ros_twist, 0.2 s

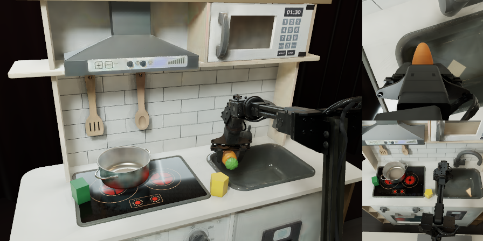R 379 -75 26, 23 -8 -97, -35 -94 0, 37. Camera -182 318 407, 84 -39 -39, -41 -91 2

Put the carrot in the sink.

twist: {linear: {x: -0.045, y: -0.109, z: -0.088}, angular: {x: 0.01, y: 0.01, z: -0.01}}
gripper: {position: 0.000}
